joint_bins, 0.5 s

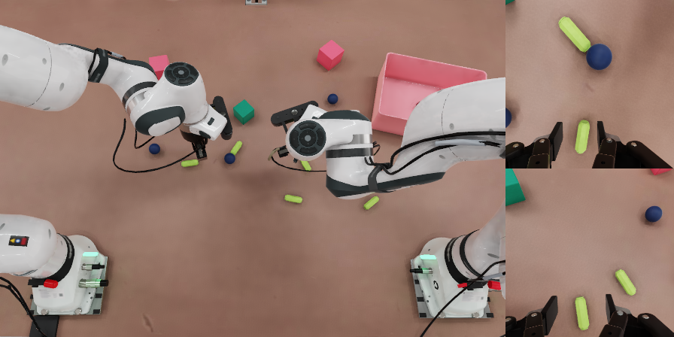R joints 73 10 -16 -139 -40 149 75, 322 -129 105, 39 -11 -92, 26 -94 23, 58. L joints -3 17 -43 -138 18 145 13, 320 175 73, -6 2 -100, -96 -29 5, 42. Camera -107 9 1032, 36 1 -93, 1 -100 0

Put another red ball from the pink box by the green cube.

111 105 119 109 144 126 66 166 132 123 129 111 131 147 149 120
